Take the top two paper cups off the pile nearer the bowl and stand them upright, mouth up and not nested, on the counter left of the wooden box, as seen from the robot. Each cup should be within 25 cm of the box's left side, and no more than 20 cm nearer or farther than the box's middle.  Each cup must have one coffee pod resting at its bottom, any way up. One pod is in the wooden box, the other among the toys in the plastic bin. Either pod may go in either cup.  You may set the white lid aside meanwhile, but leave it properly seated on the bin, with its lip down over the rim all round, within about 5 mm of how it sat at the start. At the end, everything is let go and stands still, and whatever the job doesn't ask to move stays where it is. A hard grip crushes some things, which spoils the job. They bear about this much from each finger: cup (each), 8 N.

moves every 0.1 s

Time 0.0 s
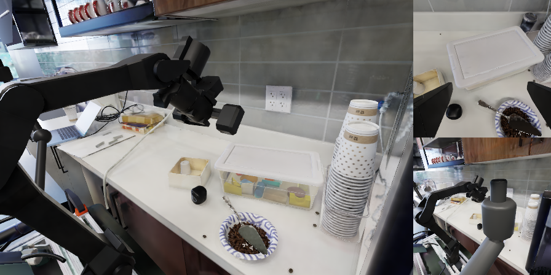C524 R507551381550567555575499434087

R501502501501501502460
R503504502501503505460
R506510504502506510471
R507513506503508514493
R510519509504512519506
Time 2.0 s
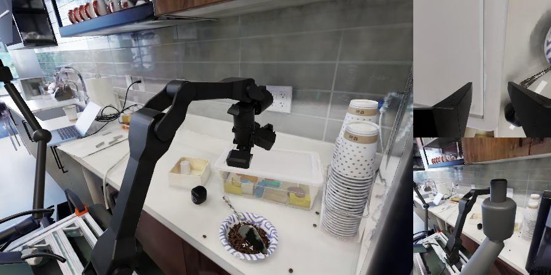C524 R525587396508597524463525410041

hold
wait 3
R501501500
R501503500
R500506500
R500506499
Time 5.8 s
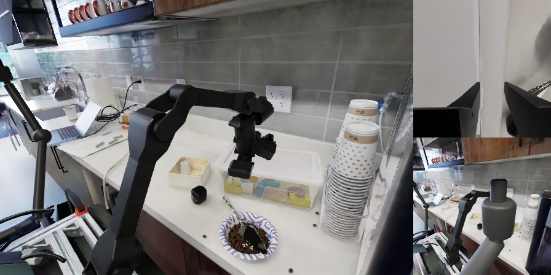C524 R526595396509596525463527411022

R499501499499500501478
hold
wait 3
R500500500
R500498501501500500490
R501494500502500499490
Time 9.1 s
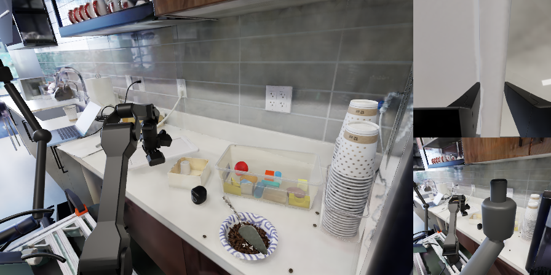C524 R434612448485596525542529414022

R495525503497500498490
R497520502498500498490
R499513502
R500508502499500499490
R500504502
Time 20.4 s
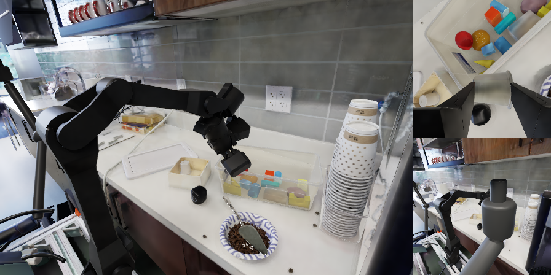C524 R510581390526582551538539416035

R474509479519527510500
R473514479520527511500
R473518479520526511500
R474521479520524511500
R476522480520523511500
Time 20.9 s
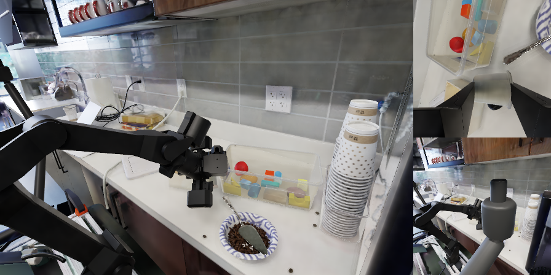C524 R496590380538569562492569428035

R480525483518519510500
R483528487515516508500
R489531492512511506500
R493531495510508505500
R499527497506505503500
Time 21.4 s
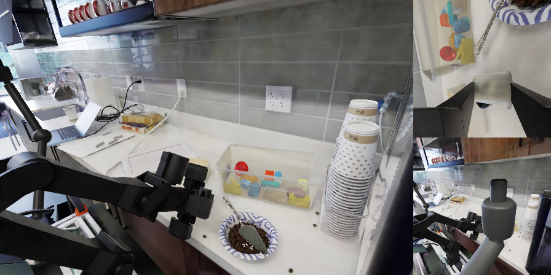C524 R490605375545560566469580449035

R499524500503503502500
R500516501
R500510501502501500500
R501504500
hold
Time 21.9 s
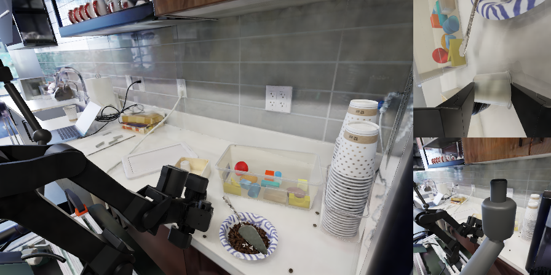C524 R490612375546558567467581452035

hold
hold
hold
R500501501
R500503501
R500503501
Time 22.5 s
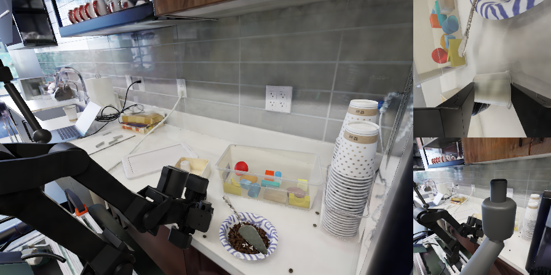C524 R490612375546558567467581452035

R500504500
R500504500
R500505499
R501504500
R500505500
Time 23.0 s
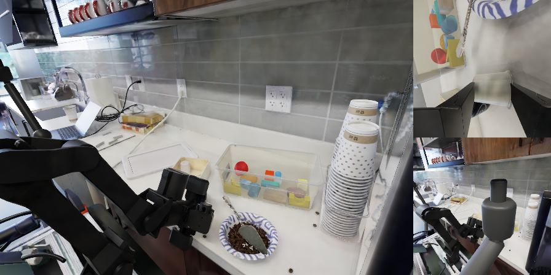C524 R490613376546557568467582453035

R500500500
R500500500
hold
R500500500
hold
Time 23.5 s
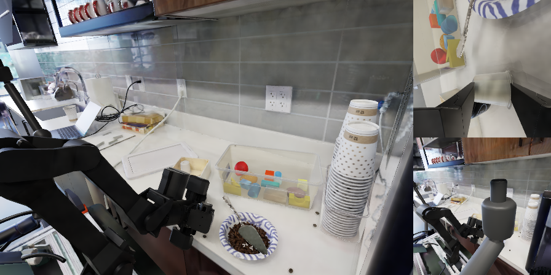C524 R491613376546558567467582453035

hold
R500501499500500499514
R500500500501500499514
R499500499500500500509
R500498501
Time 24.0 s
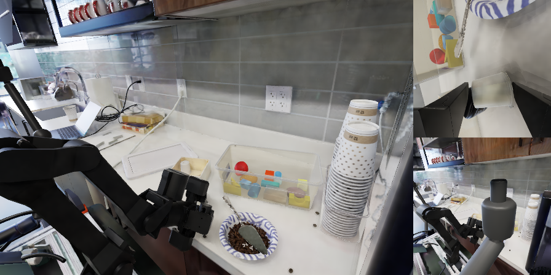C524 R490614375546558567467581452050

R501499501
hold
hold
hold
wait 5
R499500499
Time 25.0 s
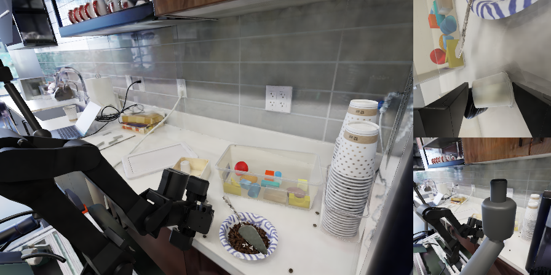C524 R490614375546558567467582453050

R498500498499499501500
R497499496498499502500
R496498494
R494497491498500502500
R493496490497500502500
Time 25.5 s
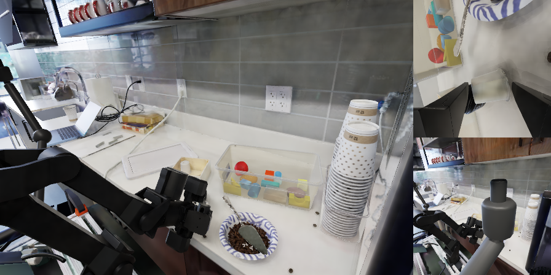C524 R488613372544561566465579450050

R493492489496500503500
R493487489495500503500
R491482495494499504500
R489478500493497505500
R485475513491494505491
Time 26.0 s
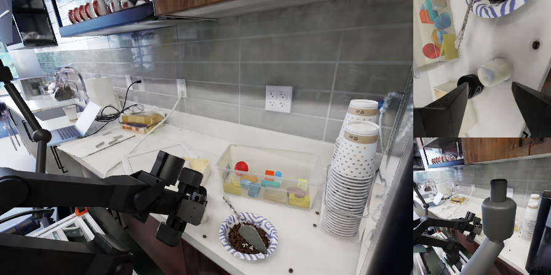C524 R483605370537571560462571440045

R481475522490491506492
R475478537490486505500
R471484545489483505500
R467491551489479504500
R465495552489478503500
